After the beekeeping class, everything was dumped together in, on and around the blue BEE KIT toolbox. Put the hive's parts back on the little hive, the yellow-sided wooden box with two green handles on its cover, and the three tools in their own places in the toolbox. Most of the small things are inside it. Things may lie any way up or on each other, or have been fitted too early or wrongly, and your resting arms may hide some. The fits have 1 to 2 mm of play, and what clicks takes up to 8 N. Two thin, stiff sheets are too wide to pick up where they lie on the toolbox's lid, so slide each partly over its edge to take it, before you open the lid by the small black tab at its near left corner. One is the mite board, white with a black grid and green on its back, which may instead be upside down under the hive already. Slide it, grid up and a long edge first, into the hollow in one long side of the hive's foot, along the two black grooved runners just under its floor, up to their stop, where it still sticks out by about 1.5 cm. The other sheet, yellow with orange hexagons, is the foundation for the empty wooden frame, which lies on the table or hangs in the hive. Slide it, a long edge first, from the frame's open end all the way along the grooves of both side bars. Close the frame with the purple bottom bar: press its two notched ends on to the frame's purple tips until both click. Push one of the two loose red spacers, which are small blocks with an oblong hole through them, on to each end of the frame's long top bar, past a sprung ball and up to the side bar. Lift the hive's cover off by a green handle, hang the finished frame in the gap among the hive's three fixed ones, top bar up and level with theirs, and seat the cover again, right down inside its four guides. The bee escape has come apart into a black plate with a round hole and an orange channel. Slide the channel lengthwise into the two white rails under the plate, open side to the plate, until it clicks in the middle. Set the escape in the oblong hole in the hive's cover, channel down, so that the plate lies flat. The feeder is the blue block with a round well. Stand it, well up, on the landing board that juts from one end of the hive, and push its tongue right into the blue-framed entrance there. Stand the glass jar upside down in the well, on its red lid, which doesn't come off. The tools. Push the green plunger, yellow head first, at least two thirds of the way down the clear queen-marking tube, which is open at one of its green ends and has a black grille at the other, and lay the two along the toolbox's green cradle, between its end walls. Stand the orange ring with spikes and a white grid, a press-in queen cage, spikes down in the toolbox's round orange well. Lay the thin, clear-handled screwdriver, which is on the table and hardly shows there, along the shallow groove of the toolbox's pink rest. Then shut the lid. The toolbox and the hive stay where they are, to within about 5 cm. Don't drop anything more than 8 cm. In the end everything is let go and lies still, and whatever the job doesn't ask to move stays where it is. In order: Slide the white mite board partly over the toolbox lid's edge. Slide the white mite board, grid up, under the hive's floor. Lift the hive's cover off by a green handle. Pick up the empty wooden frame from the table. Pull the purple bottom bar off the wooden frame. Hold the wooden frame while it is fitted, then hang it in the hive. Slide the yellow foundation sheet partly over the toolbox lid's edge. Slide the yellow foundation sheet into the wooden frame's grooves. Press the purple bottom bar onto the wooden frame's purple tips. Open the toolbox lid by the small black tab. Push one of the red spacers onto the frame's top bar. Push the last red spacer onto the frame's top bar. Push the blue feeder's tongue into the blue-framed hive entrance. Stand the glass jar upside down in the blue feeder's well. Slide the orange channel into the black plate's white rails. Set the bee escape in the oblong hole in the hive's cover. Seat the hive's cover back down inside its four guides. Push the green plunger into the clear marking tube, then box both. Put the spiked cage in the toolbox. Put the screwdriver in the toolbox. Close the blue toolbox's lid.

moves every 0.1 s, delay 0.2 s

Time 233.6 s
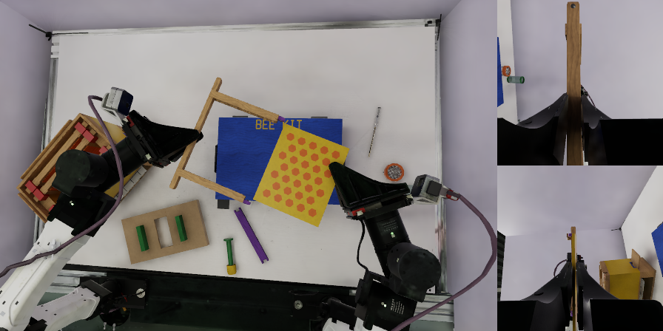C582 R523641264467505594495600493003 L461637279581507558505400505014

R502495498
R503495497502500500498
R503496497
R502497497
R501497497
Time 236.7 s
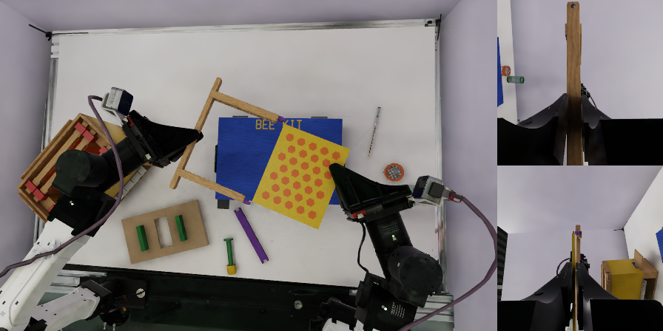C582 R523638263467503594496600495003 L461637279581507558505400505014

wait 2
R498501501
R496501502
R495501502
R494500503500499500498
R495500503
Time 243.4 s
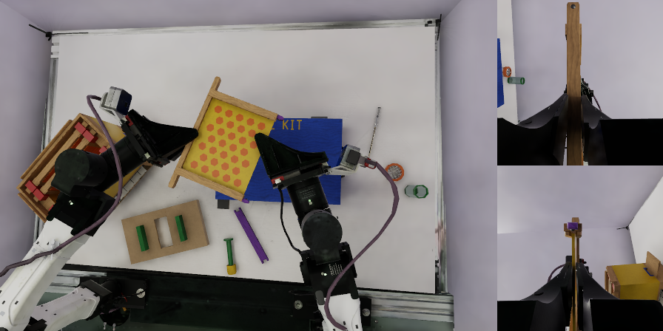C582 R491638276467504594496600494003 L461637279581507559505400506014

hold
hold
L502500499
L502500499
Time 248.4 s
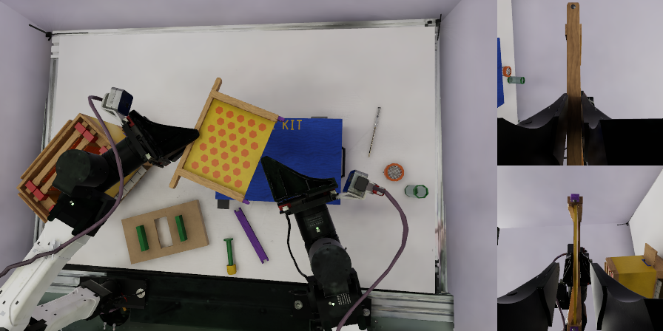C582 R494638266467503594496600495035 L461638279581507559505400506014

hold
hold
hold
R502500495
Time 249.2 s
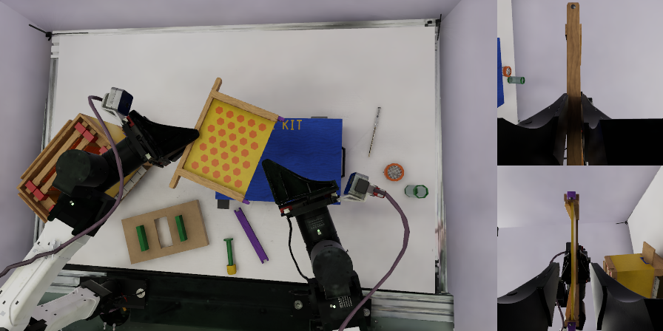C582 R495639264467503594496600495035 L461638279581507559505400506014

R513500460499498495500
R510504467498498495500
R508510467496496493500
R507517467495495491500
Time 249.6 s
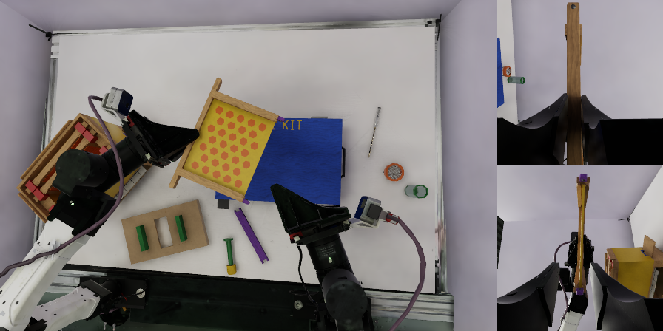C582 R498635254466501594496600498035 L461638279581507559505400506014

R505520474494495491500
R500523474495493488500
R495526476496490485500
R490536482495488480500
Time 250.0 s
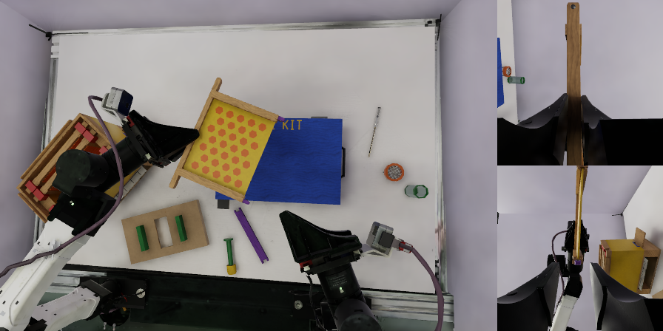C582 R502635243465502594501600498035 L461638279581507559505400506014

R487541486496487476500
R483545489497485474500
R482546491498484473500
R481546491498484473500
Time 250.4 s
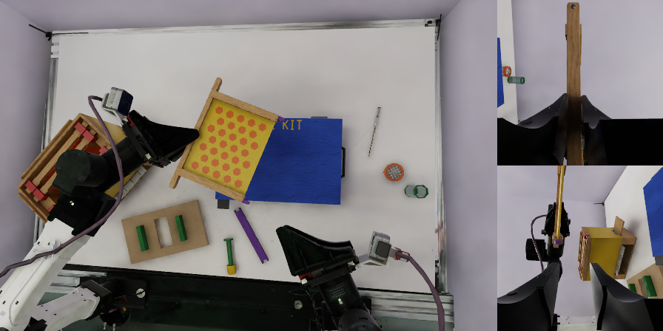C582 R501642236458511590518598497035 L461638279581507559505400506014

R481545492498484472500
R482545493498484472500
R484545494499485472500
R487544495500486472500
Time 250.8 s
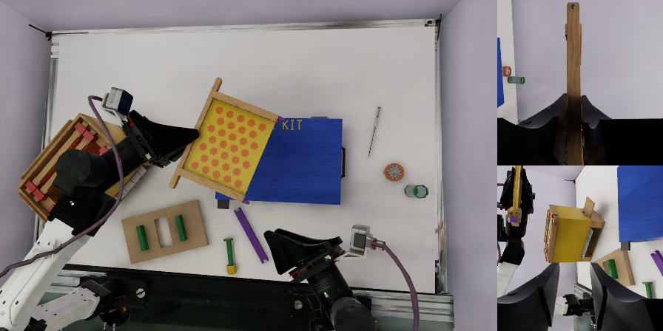C582 R495653232448524582541591499035 L461638279581507559505400506014

R488544495500487472500
R489544495501487471500
R489545495500488471500
R490545495501488471500
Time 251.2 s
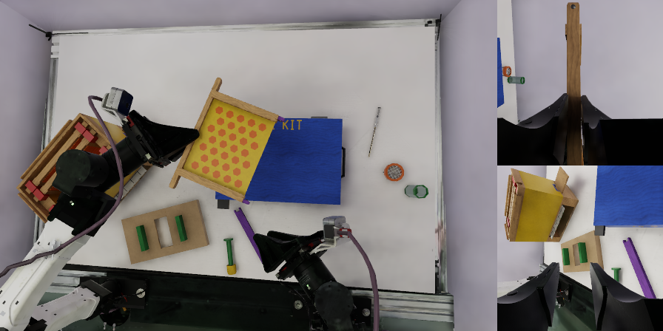C582 R489664230442538572560580506035 L461638279581507559505400506014

R491544495501488471500
R492543496501488472500
R492543497501488472500
R492542497502488472500
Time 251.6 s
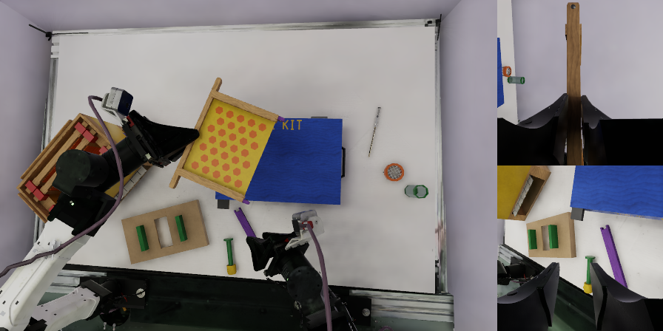C582 R484676227443553563576563516035 L461638279581507559505400506014

R492541496502488472500
R492539496503488472500
R493538496503488472500
R493538497503488473500
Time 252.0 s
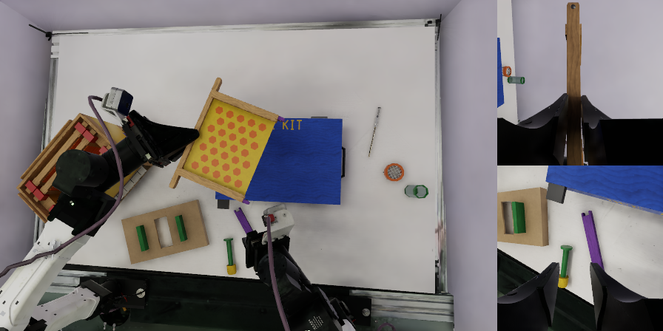C582 R480689224450568553586543527035 L461638279581507559505400506014

R492535498504488473500
R492531500504489476500
R491526501505490478500
R493513506506493485500
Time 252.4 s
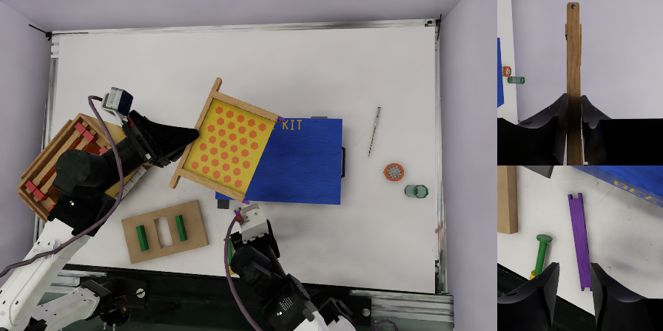C582 R477703220462581544590521539035 L461638279581507559505400506014

R492508508506495489500
R492506509506496492500
R491505509506497494500
R491505508505497496500
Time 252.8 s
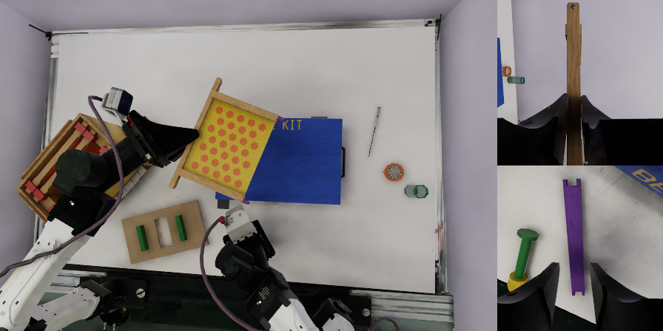C582 R476710219471587541588508546035 L461637279581507559505400506014

R492504509505498498500
R493505509505499499500
R495504507504499498500
R497507506504499498500
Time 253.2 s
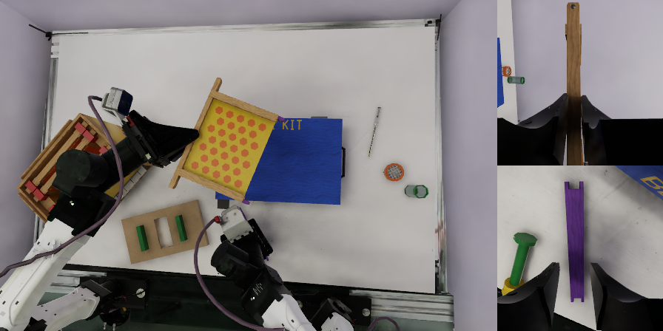C582 R475713219473587541587504549035 L461637279581507559505400506014

R499510504503499497500
R499510503503500497500
R500509503502500497500
R499508503503500497500
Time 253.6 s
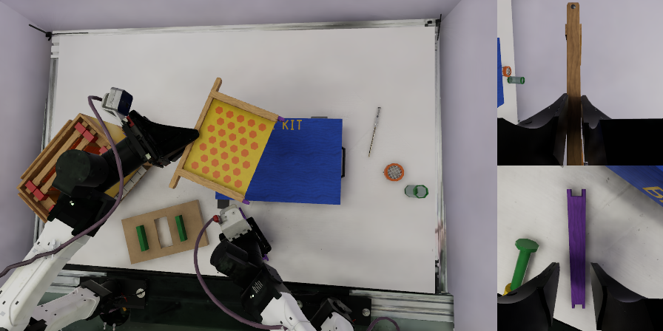C582 R474714220473586542587504549035 L461637279581507559505400506014

R499506503503500498500
R500506503502500497500
R500505503502500497500
R500504503502500497500
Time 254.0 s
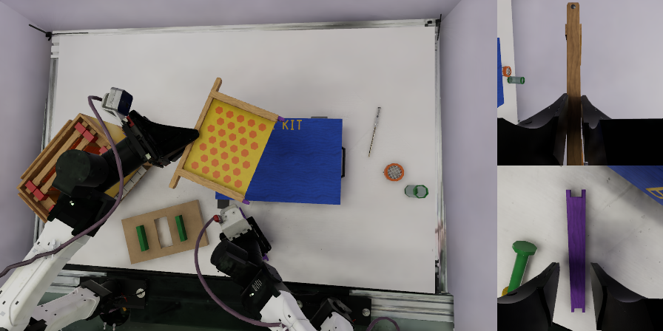C582 R474715220473586543587503549035 L461637279581507559505400506014

R499503503502500497500
R500503503502500498500
R500502502
R499500502
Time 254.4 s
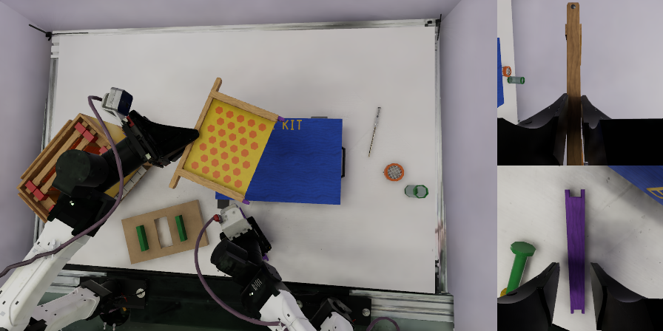C582 R474716221474586543587502549035 L461637279581507559505400506014

hold
hold
hold
hold
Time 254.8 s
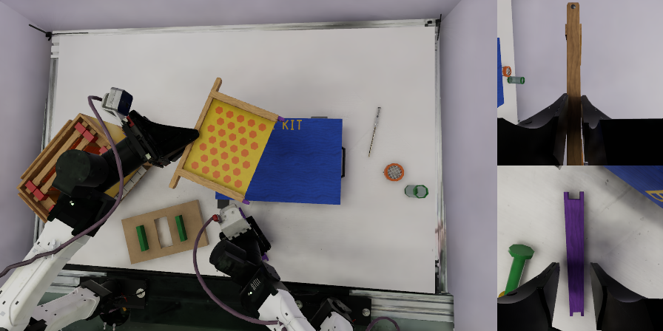C582 R474717221474586544587501549035 L461637279581507559505400506014

hold
R501503499
R501506499
R502506499
R502509498499499499500
R502510499
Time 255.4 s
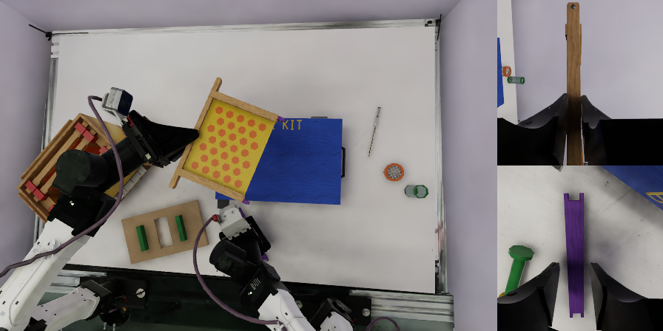C582 R474717221474586544587501549035 L461637279581507559505400506014

R501511499
R501509498
R501506499
R500503499
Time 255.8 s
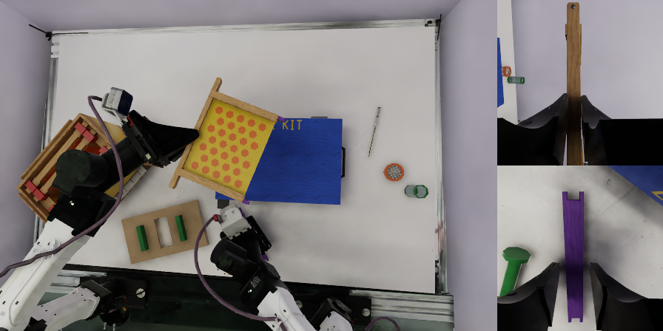C582 R474719221475586544587500550035 L461637279581507559505400506014

R501502499
R502502498
R502503498
R502502498
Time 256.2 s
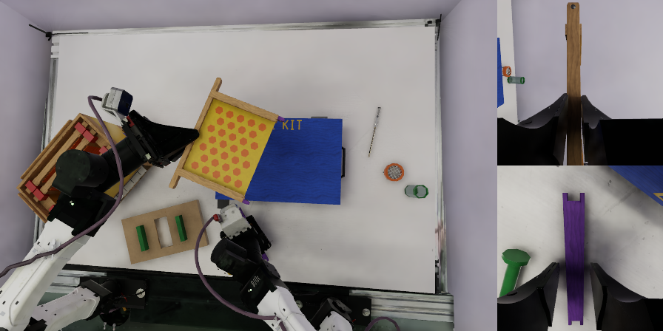C582 R474720221475586544587500550035 L461637279581507559505400506014

hold
hold
hold
R500500499500500501466
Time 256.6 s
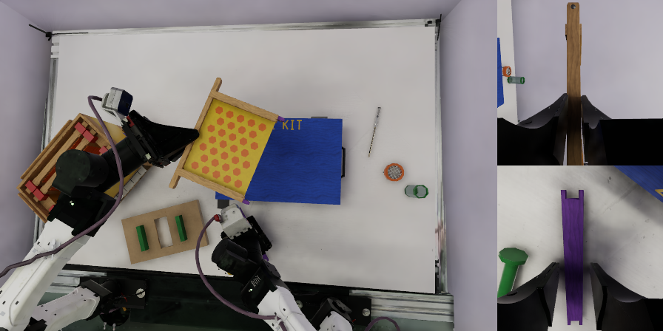C582 R474720221475586544587500550035 L461637279581507559505400506014

R500500499500500501465
R500496499500500501477
R500492500500500501482
R500485500500500501481
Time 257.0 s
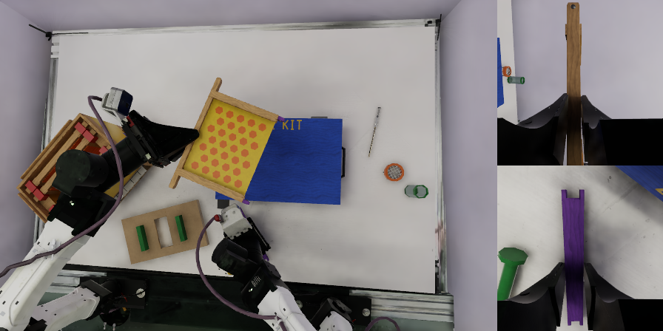C582 R474721221475586544587500550020 L461637279581507559505400506014

R500478499500500501481
R499466500
R497457502
R497463503
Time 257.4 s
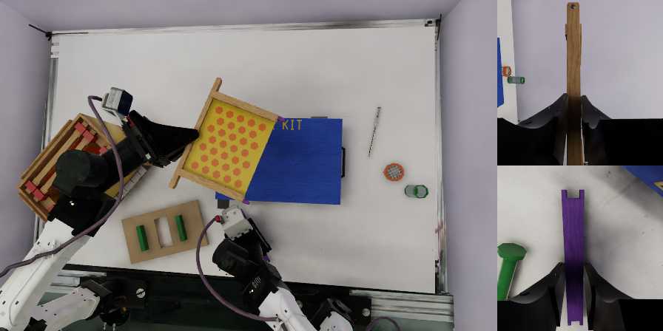C582 R475719220475587543586500550020 L461637279581507559505400506014

R500476500
R503489498
R502493498
R500492500
